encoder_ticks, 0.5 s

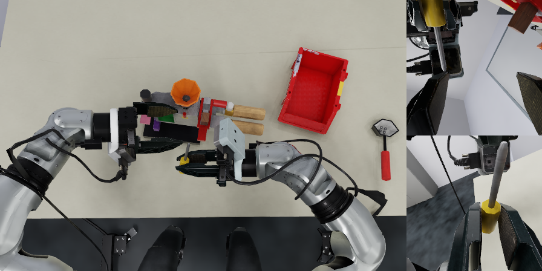R joints -60 -58 39 -9 93 35 39, 251 39 195, -7 99 -11, 90 1 -43, 15. L joints -117 75 -117 5 67 -7 61, 306 59 234, 16 -96 -22, 90 24 -36, 65. Camera 137 -6 823, 26 2 -97, 8 -100 0
1363,1385,2495,1950,3107,2442,2488,15,718,2904,718,2106,2808,1970,2744,65

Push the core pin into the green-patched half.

1334,1348,2467,2089,3150,2484,2621,0,785,2910,720,2068,2779,2029,2792,65
